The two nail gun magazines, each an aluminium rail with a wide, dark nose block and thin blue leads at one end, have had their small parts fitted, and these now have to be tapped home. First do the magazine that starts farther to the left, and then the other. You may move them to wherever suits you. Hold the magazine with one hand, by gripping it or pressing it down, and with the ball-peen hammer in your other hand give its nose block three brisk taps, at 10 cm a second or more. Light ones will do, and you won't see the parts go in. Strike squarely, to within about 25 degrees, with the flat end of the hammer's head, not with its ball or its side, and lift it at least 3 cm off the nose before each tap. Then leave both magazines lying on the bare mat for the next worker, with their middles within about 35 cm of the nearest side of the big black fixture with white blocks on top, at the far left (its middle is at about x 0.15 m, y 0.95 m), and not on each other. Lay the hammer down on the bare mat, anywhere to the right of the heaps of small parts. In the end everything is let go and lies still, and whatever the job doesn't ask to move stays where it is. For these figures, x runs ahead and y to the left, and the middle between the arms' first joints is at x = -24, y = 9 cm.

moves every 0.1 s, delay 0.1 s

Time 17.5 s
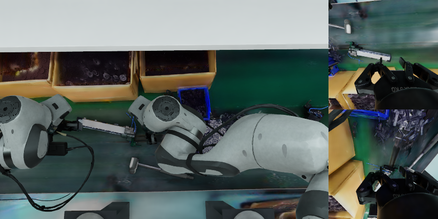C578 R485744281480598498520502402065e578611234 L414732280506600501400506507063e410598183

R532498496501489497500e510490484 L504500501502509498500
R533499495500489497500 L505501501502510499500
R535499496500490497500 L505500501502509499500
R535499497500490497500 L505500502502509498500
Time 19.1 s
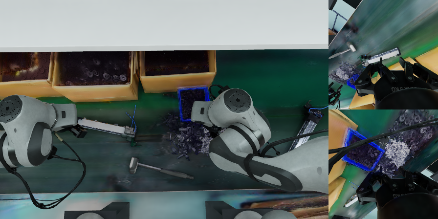C578 R541743281491599493558499418065e600604213 L421733283515599503422510561063e407599186

R533501498500497501500 L506503501502510499500
R533501497 L506503501502510499500
R533500497499498501500 L506504501502510499500
R533500497 L506504501501510498500
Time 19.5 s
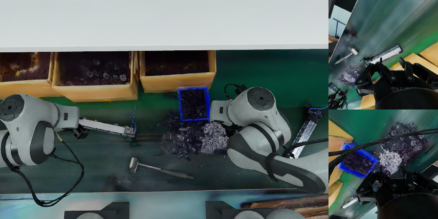C578 R555743281490599493560500420065e609605208 L423734283517599503432509573063e407599188

R532500498499498501500 L507503501501509498500
R532500498499497501500 L507503501501509499500
R533501497499497501500 L507504501502510499500
R533501498 L506505501502509499500
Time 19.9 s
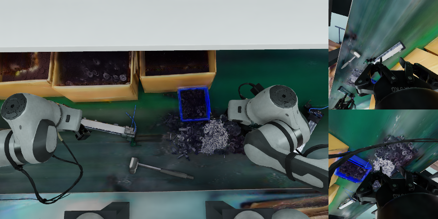C578 R569743282490599491563500422065e615606203 L426736284519598502444509582063e407599190

R533501498499498501500 L507505501502509499500
R533501498 L508505500501510499500
R532500499499498501500 L508505500501510498500
R532501498499497501500 L507505501501510498500
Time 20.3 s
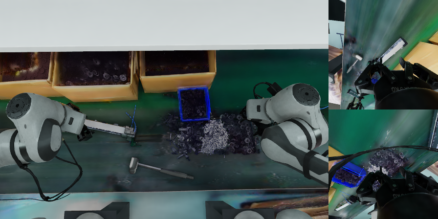C578 R581743282489599490564500423065e620608199 L429737284521598501455508589063e407599193

R533501498 L508505501502510499500
R533501499499498501500 L508505500502509499500
R532501499500497501500 L509506500502509499500
R532502498500497501500 L508506499501510498500
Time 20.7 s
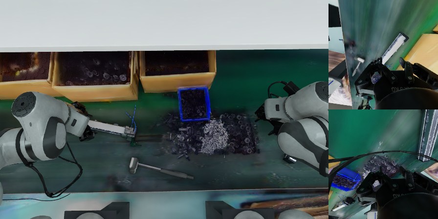C578 R597744282488599489567500426065e625610194 L433739284523597500470507595063e408599196

R532501499499498501500 L508506500501509499500
R532501498499497501500 L509506501501509499500
R533502499499496500500 L509507500502510499500
R531503499500496500500 L509507500502510499500e501502509
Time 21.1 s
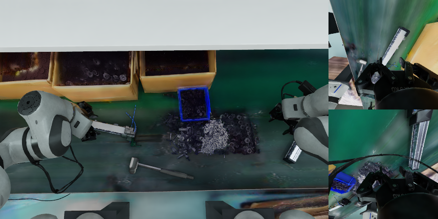C578 R611744282489599488570499428065e628613192 L436742284524597499485505599063e410599200

R531504499500496501500 L508507499501509499500e500502509
R533504499500496500500 L509507499501510498500
R533504499500496500500 L509506500501510498500
R531504500500495500500 L509507500501509498500
